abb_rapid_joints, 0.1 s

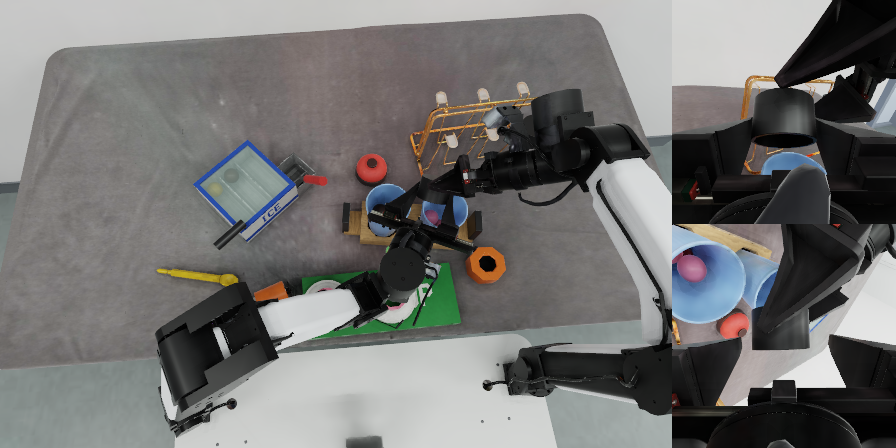R joints 3 86 74 -58 -46 -2, 309 -161 203, 19 74 -65, -31 67 68, 79. L joints -67 113 60 51 -37 167, 303 -146 180, 86 -51 -5, -49 -84 22, 53. Camera 35 33 796, 35 -2 -94, -8 -100 -1
T_ROB_R: MoveAbsJ [3.2,85.7,74.0,-58.3,-45.9,-1.8], vmax, fine, tool0;
T_ROB_R: g_MoveTo 79.0;
T_ROB_L: MoveAbsJ [-67.3,112.9,60.4,51.3,-36.7,166.9], vmax, fine, tool0;
T_ROB_L: g_MoveTo 53.5;

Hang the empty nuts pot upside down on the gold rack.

T_ROB_R: MoveAbsJ [4.5,85.8,72.7,-55.4,-44.7,-0.1], vmax, fine, tool0;
T_ROB_R: g_MoveTo 79.8;
T_ROB_L: g_MoveTo 37.8;
